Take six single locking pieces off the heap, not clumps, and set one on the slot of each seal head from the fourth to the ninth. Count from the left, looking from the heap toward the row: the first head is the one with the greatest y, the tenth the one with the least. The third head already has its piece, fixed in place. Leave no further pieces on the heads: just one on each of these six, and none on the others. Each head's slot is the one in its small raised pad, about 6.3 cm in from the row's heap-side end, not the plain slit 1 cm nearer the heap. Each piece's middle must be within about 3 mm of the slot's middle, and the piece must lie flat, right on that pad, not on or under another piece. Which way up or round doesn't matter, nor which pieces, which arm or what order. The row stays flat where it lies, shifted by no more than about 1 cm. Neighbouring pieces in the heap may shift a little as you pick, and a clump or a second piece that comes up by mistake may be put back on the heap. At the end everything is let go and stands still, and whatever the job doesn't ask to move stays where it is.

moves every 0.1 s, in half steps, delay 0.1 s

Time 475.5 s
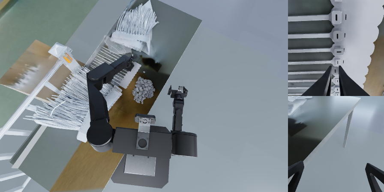C573 R568785361510536593599500490099e566782239 L467797400500600501586500449011e427709346

L508530495
L508530495
L505526493
L506520495
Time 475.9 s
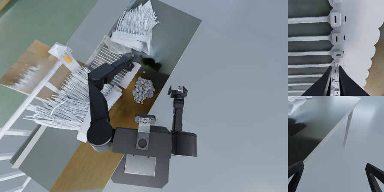C573 R568785361510536593599500490099e566782239 L467799401500600501586500449011e428709346

L506518495
L505518493
L505518493
L505518493
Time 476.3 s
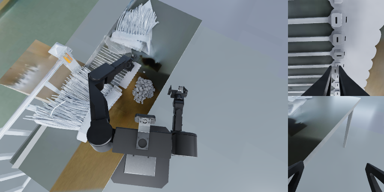C573 R568785361510536593599500490099e566782239 L467799401500600501586500449011e429710346

L505518493
L505518493
L505518493
L505516493
L504508498
hold
